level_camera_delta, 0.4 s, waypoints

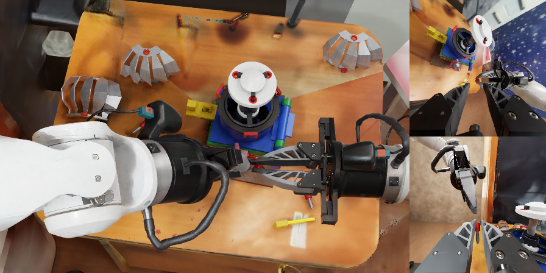R 80 741 264, -100 0 4, 4 -2 100, 10. L 40 708 253, 67 68 30, 72 -70 -3, 28. Camera 924, 0 92 39, 100 0 0

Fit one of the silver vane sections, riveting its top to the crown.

R500500501500500500490 L528527510499500498499
